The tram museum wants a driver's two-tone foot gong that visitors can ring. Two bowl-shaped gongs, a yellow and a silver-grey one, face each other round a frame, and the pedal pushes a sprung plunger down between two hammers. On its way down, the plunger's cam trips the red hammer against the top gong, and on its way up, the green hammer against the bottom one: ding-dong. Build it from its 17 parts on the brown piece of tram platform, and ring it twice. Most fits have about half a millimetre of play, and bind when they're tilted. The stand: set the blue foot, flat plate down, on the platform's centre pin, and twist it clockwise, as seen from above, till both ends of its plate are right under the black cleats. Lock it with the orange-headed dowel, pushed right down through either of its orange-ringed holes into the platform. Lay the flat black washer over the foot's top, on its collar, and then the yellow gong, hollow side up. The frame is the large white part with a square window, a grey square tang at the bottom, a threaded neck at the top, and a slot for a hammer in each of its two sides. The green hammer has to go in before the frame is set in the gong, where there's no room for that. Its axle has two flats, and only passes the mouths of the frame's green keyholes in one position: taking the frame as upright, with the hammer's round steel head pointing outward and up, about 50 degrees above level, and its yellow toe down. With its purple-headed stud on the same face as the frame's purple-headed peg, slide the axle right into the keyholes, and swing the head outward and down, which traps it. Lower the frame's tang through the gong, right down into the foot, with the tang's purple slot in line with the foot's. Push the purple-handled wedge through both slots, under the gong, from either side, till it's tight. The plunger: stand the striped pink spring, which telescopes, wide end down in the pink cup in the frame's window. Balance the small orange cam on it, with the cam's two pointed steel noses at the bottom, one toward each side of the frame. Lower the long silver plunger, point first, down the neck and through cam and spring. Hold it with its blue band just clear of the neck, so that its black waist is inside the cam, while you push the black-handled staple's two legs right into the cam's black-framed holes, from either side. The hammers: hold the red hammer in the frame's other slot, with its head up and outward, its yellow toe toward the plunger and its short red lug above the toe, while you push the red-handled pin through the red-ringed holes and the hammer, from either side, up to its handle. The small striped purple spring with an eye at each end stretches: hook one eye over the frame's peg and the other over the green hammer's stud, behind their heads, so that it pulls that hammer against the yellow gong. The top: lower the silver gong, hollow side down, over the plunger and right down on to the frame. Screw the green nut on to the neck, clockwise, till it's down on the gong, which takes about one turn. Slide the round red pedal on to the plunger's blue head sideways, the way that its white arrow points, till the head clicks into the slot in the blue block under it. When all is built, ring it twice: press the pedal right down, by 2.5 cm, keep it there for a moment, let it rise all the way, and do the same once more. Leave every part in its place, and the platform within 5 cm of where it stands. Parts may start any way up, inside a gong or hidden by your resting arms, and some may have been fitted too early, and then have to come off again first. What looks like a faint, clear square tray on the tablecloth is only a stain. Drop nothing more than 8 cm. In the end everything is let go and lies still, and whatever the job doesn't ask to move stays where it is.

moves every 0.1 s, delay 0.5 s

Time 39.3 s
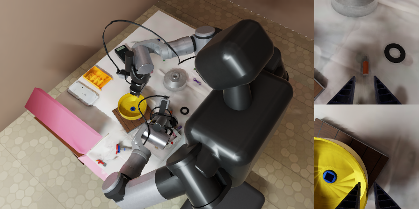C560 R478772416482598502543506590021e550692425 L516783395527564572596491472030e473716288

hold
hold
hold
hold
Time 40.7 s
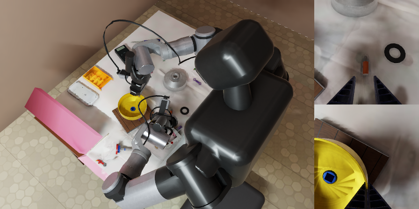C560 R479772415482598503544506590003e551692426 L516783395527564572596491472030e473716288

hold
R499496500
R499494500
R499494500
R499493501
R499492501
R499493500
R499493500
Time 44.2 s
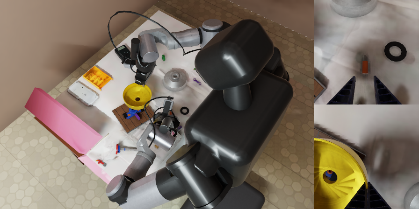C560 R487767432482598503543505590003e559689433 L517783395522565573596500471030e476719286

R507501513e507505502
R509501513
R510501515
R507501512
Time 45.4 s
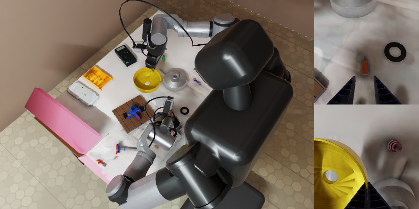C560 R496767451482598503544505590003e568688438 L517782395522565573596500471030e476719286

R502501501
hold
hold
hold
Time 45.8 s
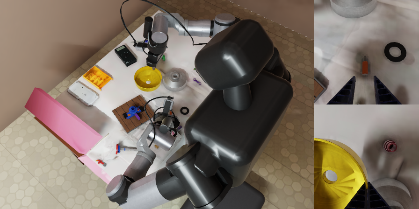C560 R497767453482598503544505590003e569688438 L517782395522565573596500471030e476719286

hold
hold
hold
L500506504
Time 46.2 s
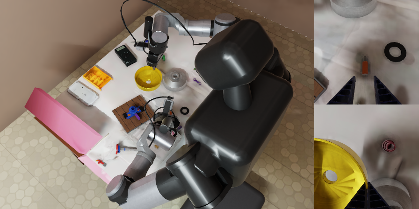C560 R498767453482598503544506590003e569688438 L517783395522564573596500471030e477720287

L501511507
L502513506
L501508503
L501506502
L501506503
L502507503
L501507503500501500500
L501505502
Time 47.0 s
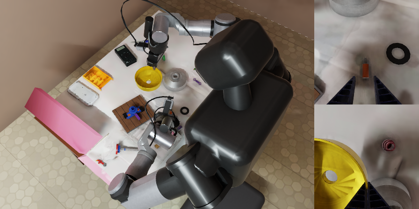C560 R498767453482598503544506590003e569688438 L517786397522564573596500472030e478721289

L500505502
L502505503
L502504502
L501502501
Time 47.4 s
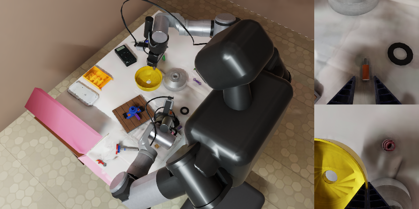C560 R498767453482598503544506590003e569688438 L518788399522564573596500471030e479722290

hold
L500501500500501500470
L501501500500501500470
L500501500500501501484
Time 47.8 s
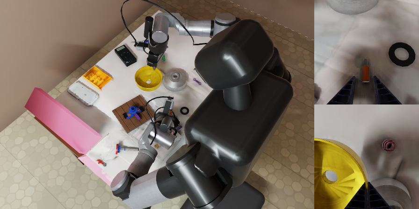C560 R498767453482598503544506590003e569688438 L518790400522564573596500471030e479722291

L500501499500501501491
L500501499500500500491
L500501499500500500491
hold
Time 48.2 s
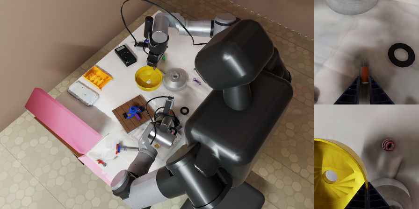C560 R498767453482598503544506590003e569688438 L518789400523564573596499471010e479722291

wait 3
L498488500
L497475501499499499491
L493475505498494494491
L490484506496489490491
L487491504494487490491
L489491505495487489491
L489491506495488488491
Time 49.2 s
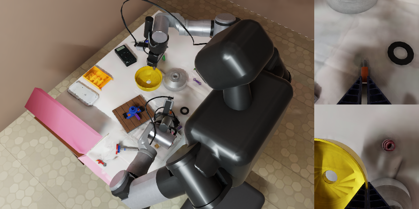C560 R498767453482598503544506590003e569688438 L517786399522565572596499472010e478721291

L487493505494488488491
L484493506494487490491
L485493506495487490491e502502504
L486493506495487489491
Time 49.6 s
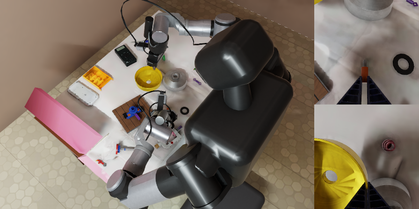C560 R498767453482598503544506590003e569688438 L513781400520568571598482490010e476719291

L486495504494487488491
L486494505494487489491
L485493506494487489491
L486493506495487489491
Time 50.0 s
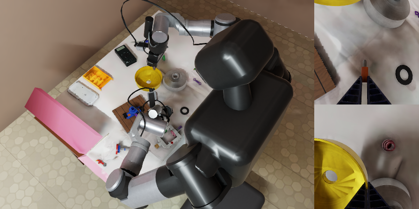C560 R498767453482598503544506590003e569688438 L507779402519571568592463513010e476719293

L484493505495487489491
L486493505494487489491
L484493506494487489491
L487493506495487489491
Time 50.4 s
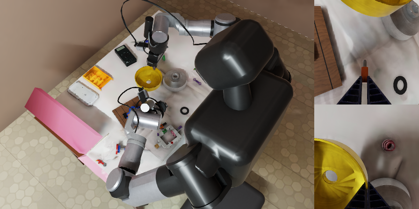C560 R498767453482598503544506590003e569688438 L502777403519574564580451534010e476719295

L485494504494487489491e503501508
L487494504494488488491
L485494505494487488491
L485494505494487489491
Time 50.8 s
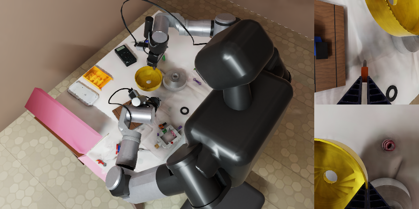C560 R498767453482598503544506590003e569688438 L497775404520577561565443551010e476718298

L485493505495487489491
L485494503495487489491
L485495503494487489491
L486494503494487489491
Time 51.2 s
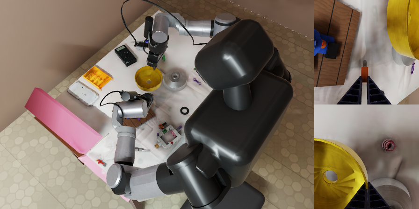C560 R498767453482598503544506590003e569688438 L490773405522579557540440569010e476718301

L486494503494487488491
L486495502494487488491
L485495501494487489491
L485495500494487489491
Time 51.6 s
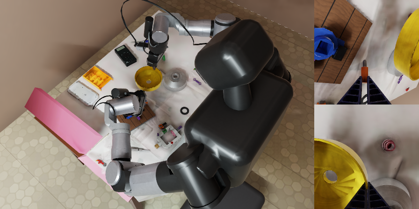C560 R498767453482598503544506590003e569688438 L485771406524581554519441579010e475716304

L485496500494487489491
L487497499495487488491
L488497498495487488491
L487499495494487489491
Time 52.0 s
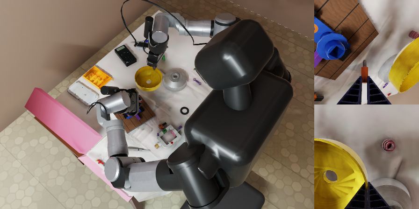C560 R498767453482598503544506590003e569688438 L480770406528581551493448585010e474714307

L488499495494487489491
L489501492494487488491
L489501491494487488491
L490502490494487489491
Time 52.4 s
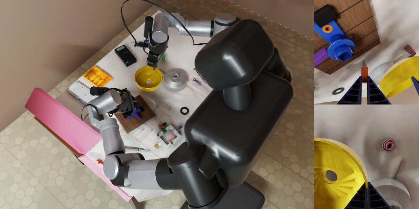C560 R498767453482598503544506590003e569688438 L474769405532581550468460586010e473713309

L491502491494487489491e502503500
L492504490494487488491e503503500
L494503492495488489491
L495502494497493493491
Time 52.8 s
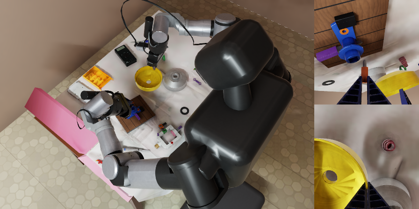C560 R498767453482598503544506590003e569688438 L470770402536580549446475581010e473712309

L497504497499496496491
L498505498499497497491
L499505499499498498491
L499505500499498498491
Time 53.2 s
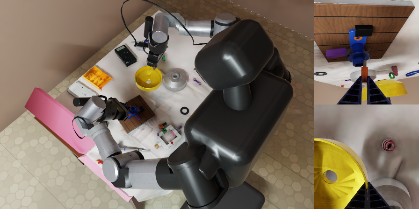C560 R498767453482598503544506590003e569688438 L466771397540578548429493570010e473713309

L499504500500498498491
L498503500500498498491
L499503500
L500501502
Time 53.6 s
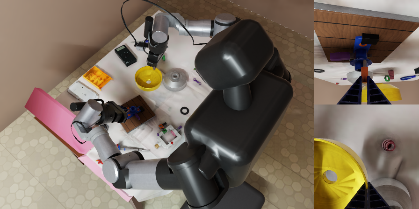C560 R498767453482598503544506590003e569688438 L465773396541577548426497567010e473713309

L500499503
L500498502
L500498502
L500498502
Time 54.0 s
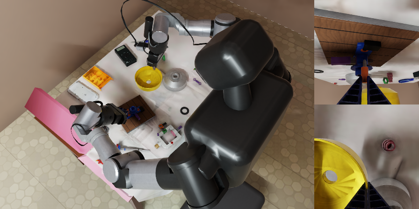C560 R498767453482598503544506590003e569688438 L464776395542577548424500565010e473713309

L500498502
L500498502
L500498502
L500499502
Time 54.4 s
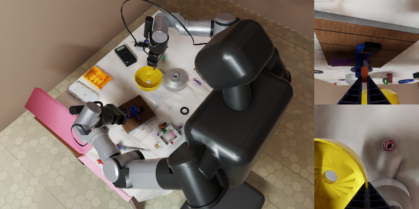C560 R498767453482598503544506590003e569688438 L464775395542577549424499565010e473713309

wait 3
L501502501
L501504501500499500491
L501506500
L501508499
L501508499
L502508499
L501506500
L501506500
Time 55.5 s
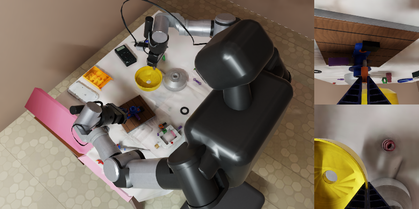C560 R498767453482598503544506590003e569688438 L465777396541576550424499565010e474713310

L501505500
L502505499
L502505499
L502506499
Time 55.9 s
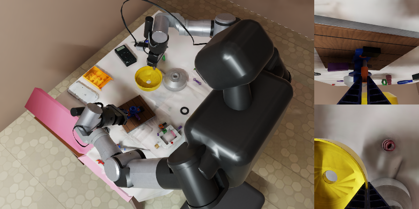C560 R498767453482598503544506590003e569688438 L465779396541576550424499564010e474713310

L502507499
L500500500
L500500500500500500491
hold
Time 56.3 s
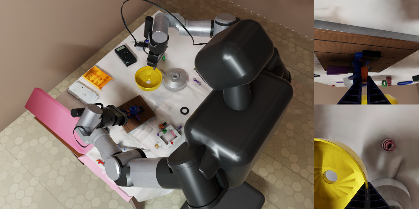C560 R498767453482598503544506590003e569688438 L465780396541576550424499565010e474713311

hold
L502500498498500501491
L503500497496500501491
L503500498
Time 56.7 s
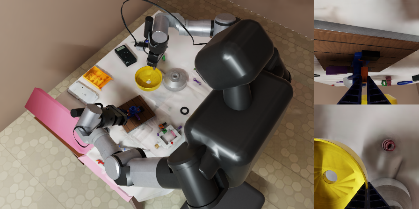C560 R498767453482598503544506590003e569688438 L464780397541576550424499565010e474713311

hold
hold
L501501501
L502501500
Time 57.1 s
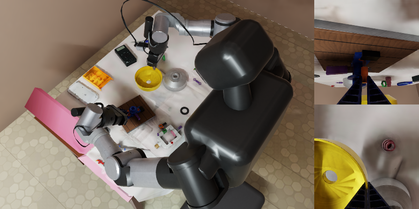C560 R498767453482598503544506590003e569688438 L465780396540578548423500564010e474713311

L502501499
L502502499
L501503499
L500503499
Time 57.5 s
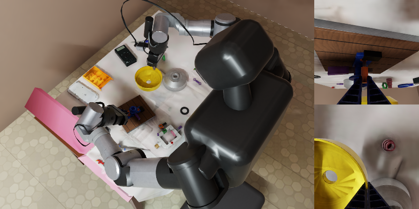C560 R498767453482598503544506590003e569688438 L465780396540578548424500564010e474713311

L500502501
L500502501
L501502501
L501503500
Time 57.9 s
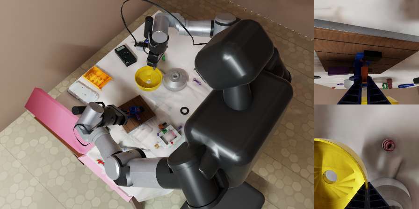C560 R498767453482598503544506590003e569688438 L465780396540578547424500565010e474713311

L501504500
L501505500
L500500500
L500500500
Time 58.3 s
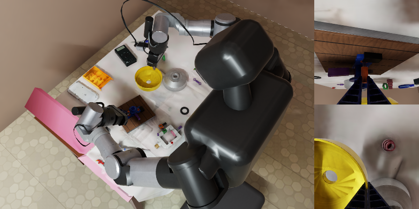C560 R498767453482598503544506590003e569688438 L465781396541578547424500565010e474713312

hold
hold
hold
L500500500
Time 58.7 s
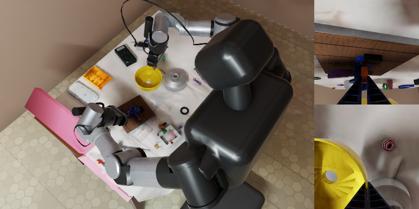C560 R498767453482598503544506590003e569688438 L465781396540578547424500565010e474713312

L501499501500500501491
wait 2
L501500500
hold
L500501500
L500502500
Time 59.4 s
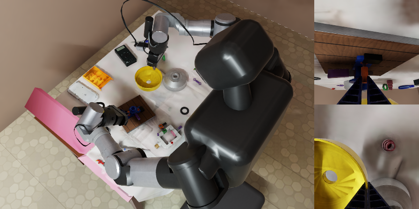C560 R498767453482598503544506590003e569688438 L465781396540579547424500565010e475713311

L500502501
L500502502
L501502501
L500500500
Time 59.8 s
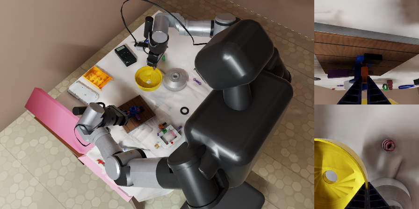C560 R498767453482598503544506590003e569688438 L465781396540579547424499565010e475713311

hold
hold
hold
L500502500
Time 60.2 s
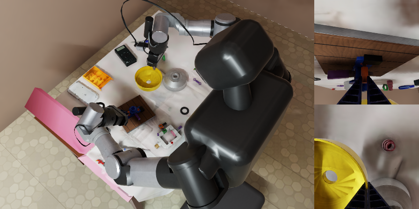C560 R498767453482598503544506590003e569688438 L465782396540579547424500565010e475713312

L500503499
L500504499
L500505499
L500505500
L500505499
L500503499
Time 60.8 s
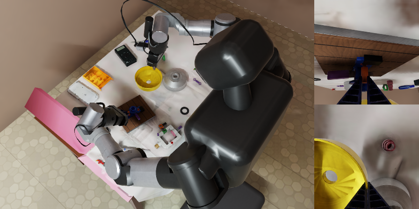C560 R498767453482598503544506590003e569688438 L465782396540579547424499565010e475713312

L500502500
L500502500
L500500500
hold
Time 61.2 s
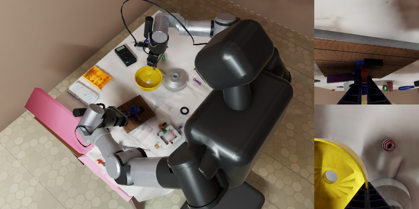C560 R498767453482598503544506590003e569688438 L465783396540578548424499565010e475713312

hold
hold
hold
L500500500500500500514
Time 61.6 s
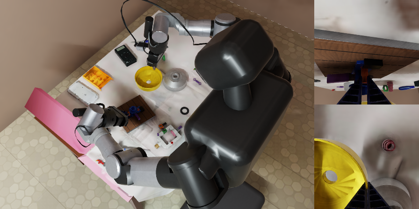C560 R498767453482598503544506590003e569688438 L465783396540578547424500565010e475713312

L500500500500500500514
L500500500500500500511
hold
hold
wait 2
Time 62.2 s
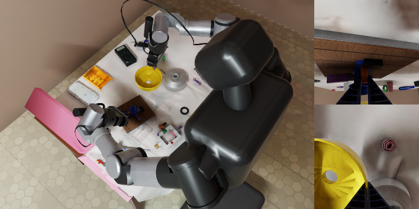C560 R498767453482598503544506590003e569688438 L465783396540579547424499565021e475713312

L497488493
L494476486501501500500
L500480491503508504500
L512490498504515507500
L518495501505517508500
L517496503505516508500
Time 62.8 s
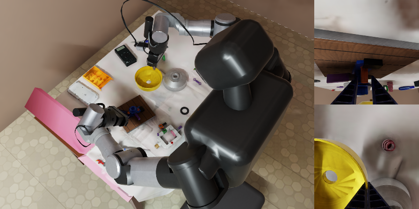C560 R498767453482598503544506590003e569688438 L465781395540579547424500565022e474713311

L518498502504516508540
L518498502504516508540
L518497503505517507527
L518497503505517507508
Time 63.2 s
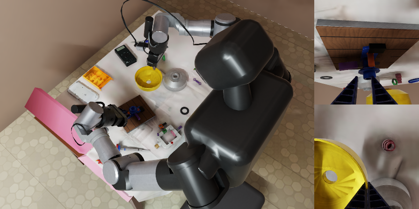C560 R498767453482598503544506590003e569688438 L468775393541579545436490576022e473713307

L517497503504516508500
L517497503504516508500
L517497503505516508500
L517498503505516508500
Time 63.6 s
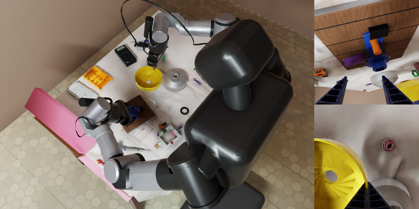C560 R498767453482598503544506590003e569688438 L475775394543581540458478588061e474714308

L518498503504517507500
L517498503504517508500
L516499503505516508500e506503506
L517500502505516508500e506504506
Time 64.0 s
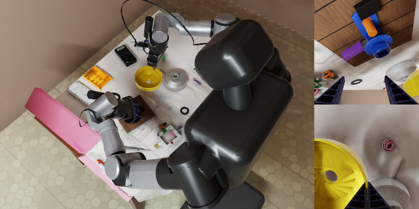C560 R498767453482598503544506590003e569688438 L482774395542583536483468593062e475714310

L518499503505516507500
L517500502504517507500
L517500503504517508500
L517501503504516508500
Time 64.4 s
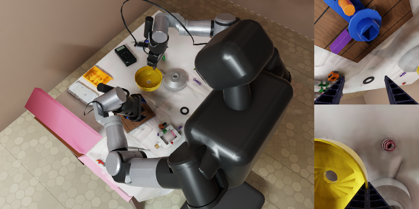C560 R498767453482598503544506590003e569688438 L489773396540586532510461592062e476714312

L517501503505516508500
L516502502505516508500
L517502503505516507500
L517502503505517507500
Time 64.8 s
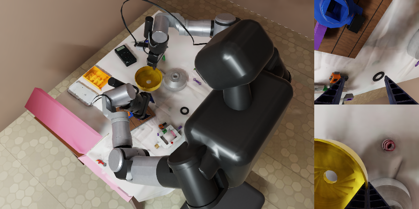C560 R498767453482598503544506590003e569688438 L496774397538588529535458583062e477715315

L516503503505517508500
L516504503504516508500
L517504503504516508500
L516504504505516508500
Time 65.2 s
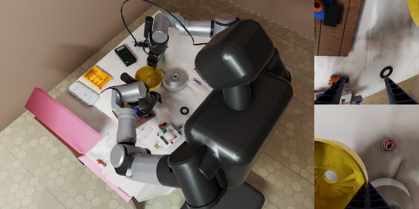C560 R498767453482598503544506590003e569688438 L503774398535590526558457569062e479714317

L516505503505516508500
L516505503505517508500
L517505503505517508500e500493509
L517506503505516508500e499493509
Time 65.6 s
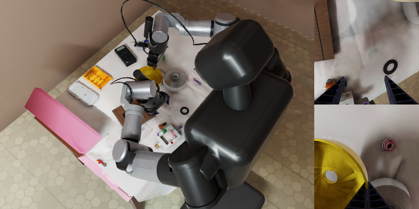C560 R498767453482598503544506590003e569688438 L510776399531592524577461550062e480714320

L515506502504516508500
L516506502504516508500
L516505503505517508500
L516506502505517507500
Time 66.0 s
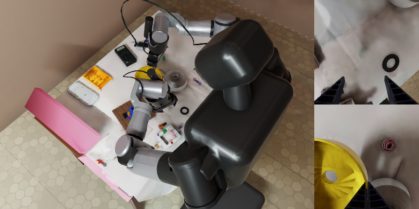C560 R498767453482598503544506590003e569688438 L517778401526593525591467527062e482714323

L515506503504516508500
L515506503504516508500e503493512
L515505503504515507500e501492511
L510504501503512506500
